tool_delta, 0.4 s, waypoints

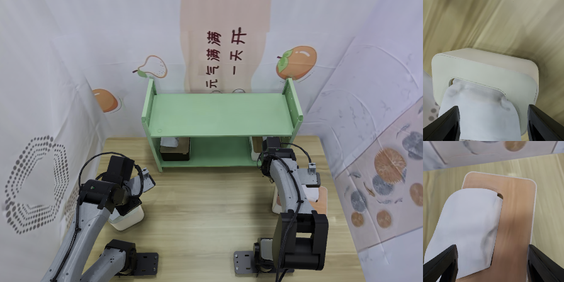R 310 792 347, 67 74 -3, -9 4 -100, 63. L -268 779 314, -12 93 36, 59 36 -73, 59. Camera 951, 1 82 57, 100 -1 0

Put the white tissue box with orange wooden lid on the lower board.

R483524514480512512501 L460503476486490516501
